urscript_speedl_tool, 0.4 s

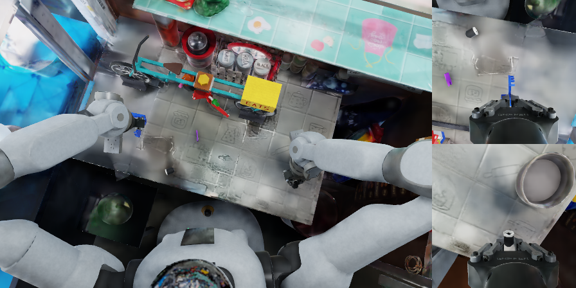R 269 1131 66, 10 97 -24, 98 -5 18, 20. L -251 1053 250, 3 99 16, -100 2 9, 4. Camera 1182, 0 98 18, 100 0 0

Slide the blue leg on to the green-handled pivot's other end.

speedl(in_tool([0.069, -0.090, -0.034, 0.00, 0.06, -0.50]), a=5) # right
rq_move(239) # right
speedl(in_tool([-0.063, -0.018, -0.073, 0.32, 0.15, -0.30]), a=5) # left
rq_move(255) # left
